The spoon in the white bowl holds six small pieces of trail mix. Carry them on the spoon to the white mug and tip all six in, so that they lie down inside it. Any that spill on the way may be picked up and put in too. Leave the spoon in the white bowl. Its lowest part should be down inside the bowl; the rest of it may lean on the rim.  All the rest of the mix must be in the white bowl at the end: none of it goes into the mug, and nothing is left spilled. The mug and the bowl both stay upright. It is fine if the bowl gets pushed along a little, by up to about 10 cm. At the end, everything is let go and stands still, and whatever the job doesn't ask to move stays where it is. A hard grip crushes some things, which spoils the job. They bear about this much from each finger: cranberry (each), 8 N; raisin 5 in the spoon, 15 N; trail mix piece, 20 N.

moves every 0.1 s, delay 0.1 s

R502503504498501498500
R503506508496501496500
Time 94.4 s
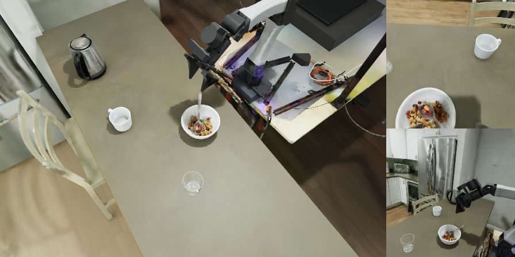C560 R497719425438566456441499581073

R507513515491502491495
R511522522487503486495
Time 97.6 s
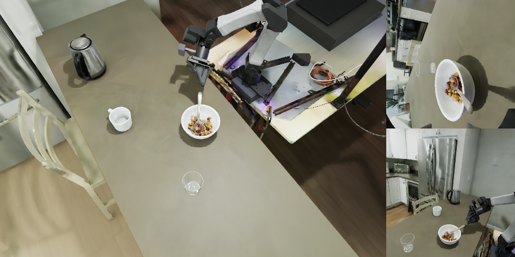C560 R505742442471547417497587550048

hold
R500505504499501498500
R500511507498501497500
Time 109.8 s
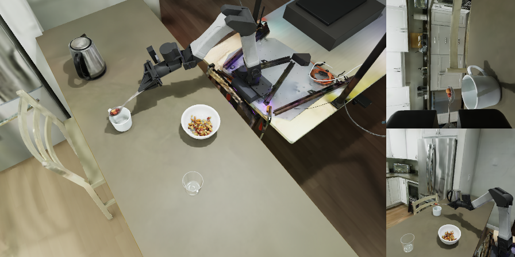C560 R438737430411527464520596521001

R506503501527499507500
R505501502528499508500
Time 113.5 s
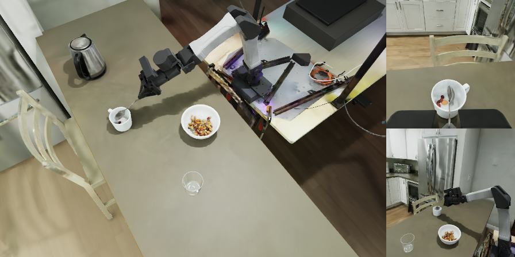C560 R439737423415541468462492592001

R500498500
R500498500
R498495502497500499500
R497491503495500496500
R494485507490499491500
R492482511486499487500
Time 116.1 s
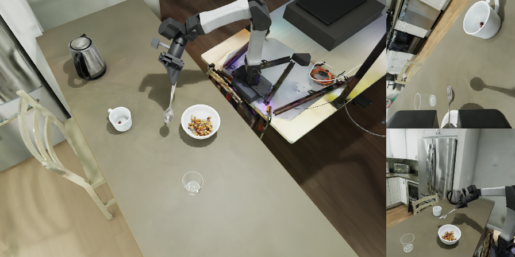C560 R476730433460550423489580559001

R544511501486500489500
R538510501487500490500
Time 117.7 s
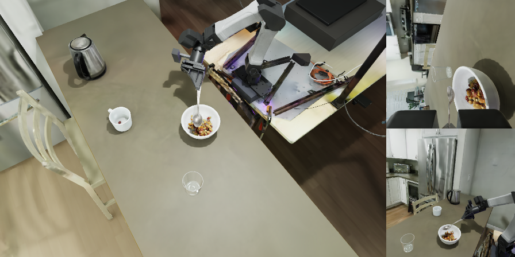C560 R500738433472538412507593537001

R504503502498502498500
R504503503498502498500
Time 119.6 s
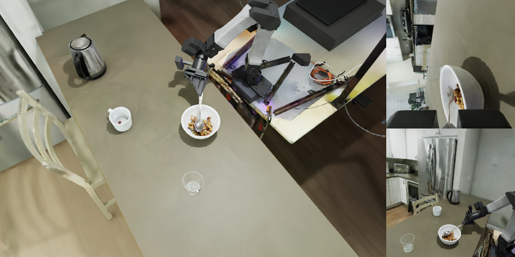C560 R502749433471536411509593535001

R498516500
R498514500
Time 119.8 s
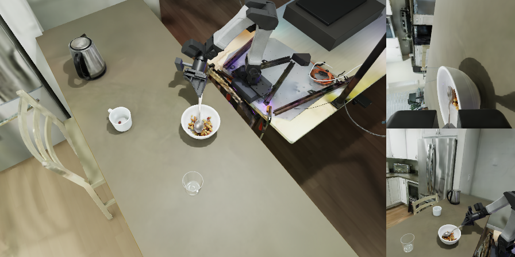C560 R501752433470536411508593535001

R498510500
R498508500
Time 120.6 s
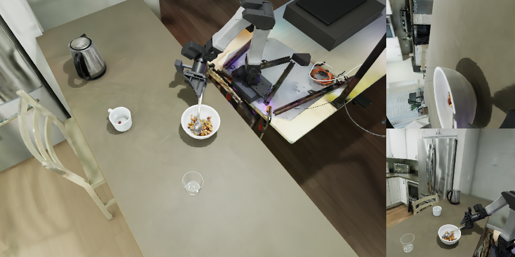C560 R501754433471536411509593535050

R498501500
R498501500
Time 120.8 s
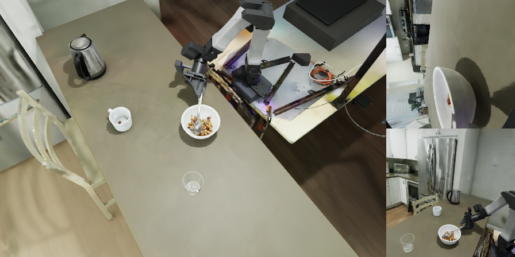C560 R501754433471536411509593535051

hold
R500497507501500501512
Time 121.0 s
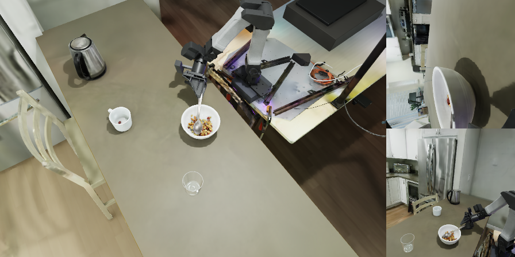C560 R501755433471536411509593535051

R502495513501500500512
R506489524501500500517
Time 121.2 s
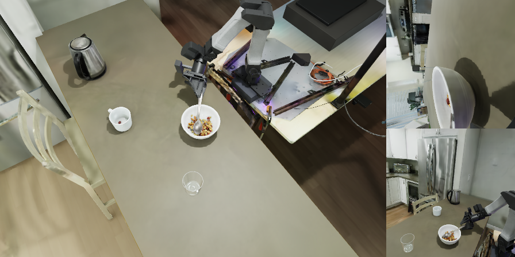C560 R501755434471537411509593536061

R511484528500500499510
R515481526500499499507
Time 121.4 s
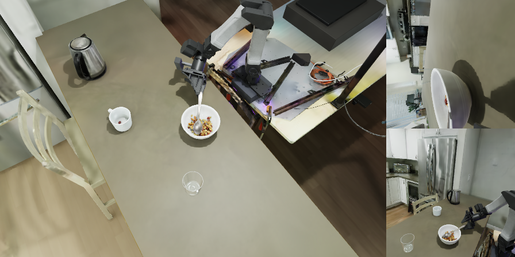C560 R500754438470538413510593537071

R517483516
R517479510506497498500
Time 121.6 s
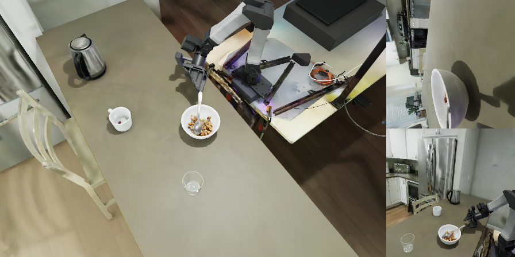C560 R501752443469539413510592537075

R516474509512497495500
R511471506514499496500
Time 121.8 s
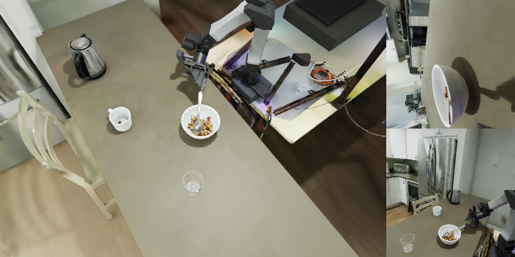C560 R503750444471540413511591539075

R509475503513500496500
R512489500509501495500
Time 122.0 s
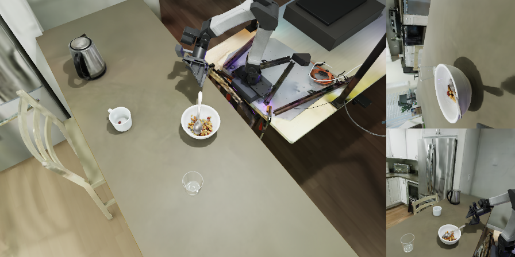C560 R502744446471545416509589545075

R511498499506501494500
R509501500504501496500
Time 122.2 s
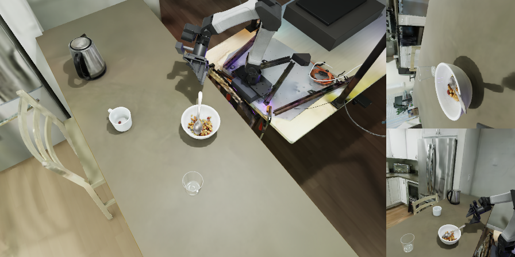C560 R503742446472549417511587547075

R506500500503501498500
R504499500
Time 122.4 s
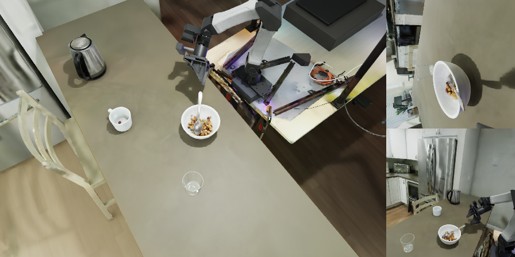C560 R504742446473550418513587548075

R504498500
R503498500
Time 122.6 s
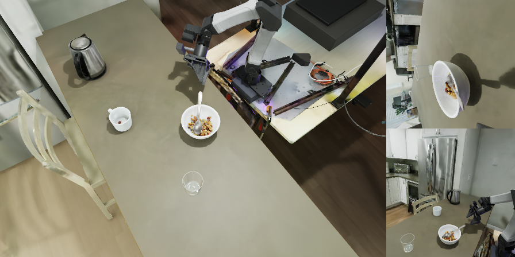C560 R504742446472551418513586549075

R502499499
hold
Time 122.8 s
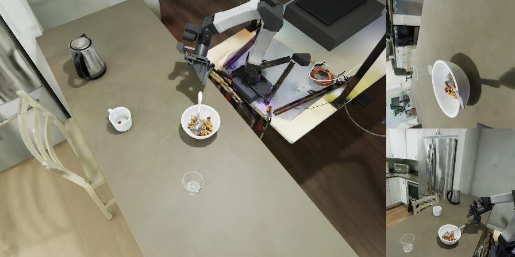C560 R505742446472551419513586550075

hold
hold
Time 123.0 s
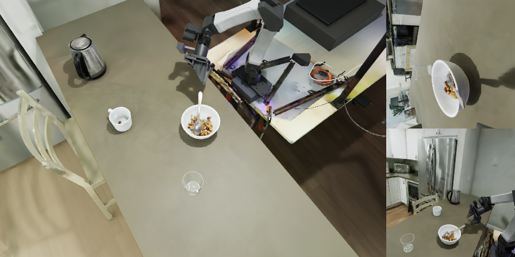C560 R505742446472552419513585550075

hold
hold
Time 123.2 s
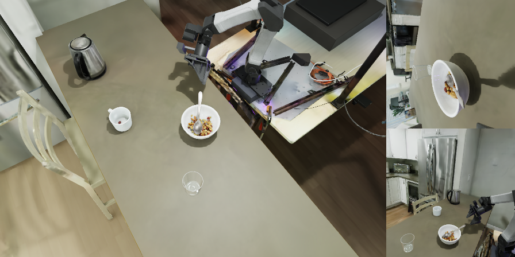C560 R505742446472552419513585550075

hold
hold
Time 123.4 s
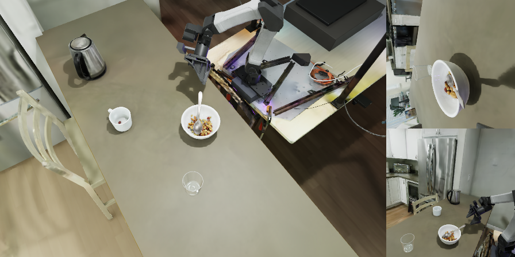C560 R505742446472552419513585550075

hold
hold
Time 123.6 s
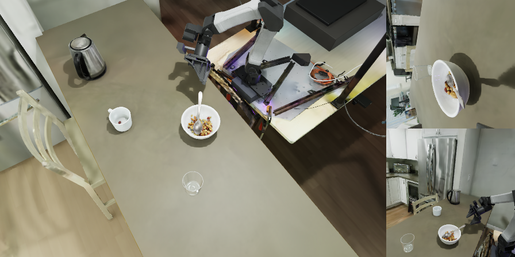C560 R505742446472552419514585550075

hold
hold
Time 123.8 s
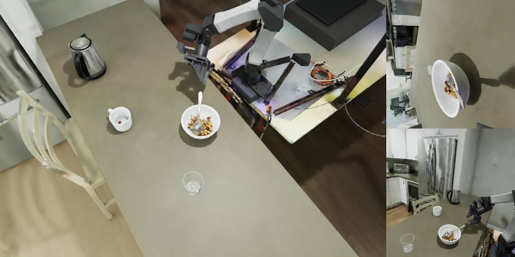C560 R505742446472552419514585550075

hold
hold
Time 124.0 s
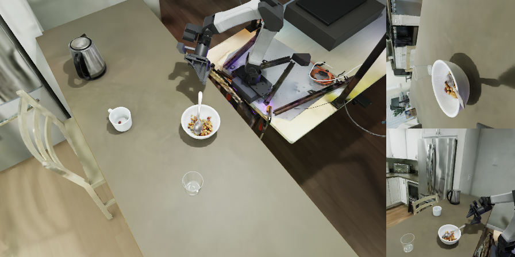C560 R505742446472552419514585550075

hold
hold
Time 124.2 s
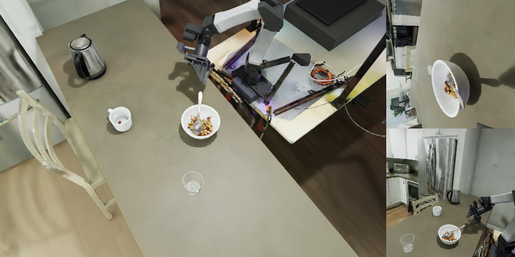C560 R505742446472552419514585550075

done
